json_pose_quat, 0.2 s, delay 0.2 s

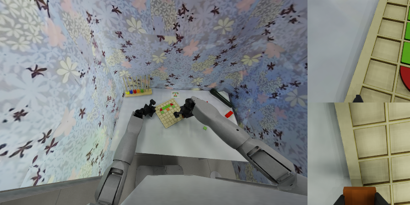R 522 -190 42, -1 0 -100, 94 35 -1, 23. L 613 51 19, 60 -59 -55, -71 -71 -1, 0. Base. Camera 162 61 824, 53 0 -85, -1 -100 0
{"right": {"position": [0.522, -0.190, 0.042], "rotation": [0.003, -0.572, -0.820, 0.002], "gripper": 0.023}, "left": {"position": [0.613, 0.051, 0.019], "rotation": [0.178, 0.812, -0.339, 0.441], "gripper": 0.000}, "base": [0.000, 0.000, 0.000]}

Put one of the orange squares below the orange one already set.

{"right": {"position": [0.544, -0.152, 0.046], "rotation": [0.001, -0.563, -0.826, -0.006], "gripper": 0.016}, "left": {"position": [0.609, 0.054, 0.009], "rotation": [0.172, 0.819, -0.338, 0.431]}}
